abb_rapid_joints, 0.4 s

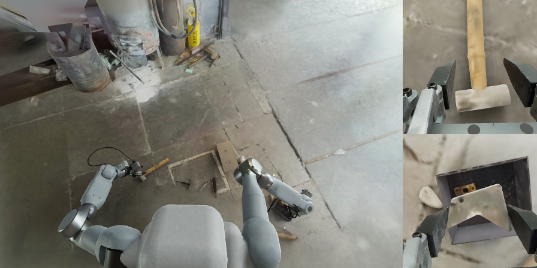R joints 1 86 156 90 -125 -16 -55, 234 -561 109, 12 -12 -99, -73 -68 0, 65. L joints 48 -37 8 -57 -18 1 47, 446 383 86, 32 -45 -83, -82 -57 0, 52. Camera 51 -34 1462, 44 2 -90, 2 -100 -1
T_ROB_R: MoveAbsJ [1.3,86.3,155.6,89.7,-125.5,-16.5,-54.8], vmax, fine, tool0;
T_ROB_R: g_MoveTo 65.0;
T_ROB_L: MoveAbsJ [47.9,-37.4,8.2,-57.5,-18.0,0.8,47.1], vmax, fine, tool0;
T_ROB_L: g_MoveTo 51.9;

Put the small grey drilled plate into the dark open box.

T_ROB_R: MoveAbsJ [-4.9,85.7,156.6,85.9,-120.8,-16.0,-54.4], vmax, fine, tool0;
T_ROB_R: g_MoveTo 50.9;
T_ROB_L: g_MoveTo 52.7;
